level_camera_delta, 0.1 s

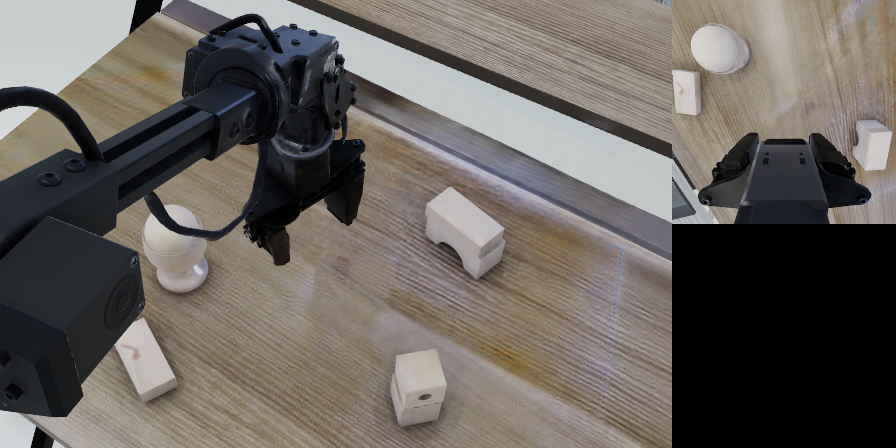R -21 492 366, 0 100 0, 78 0 63, 50. Camera 593, 0 80 60, 100 0 0

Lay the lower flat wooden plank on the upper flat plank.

R560500524501499501501
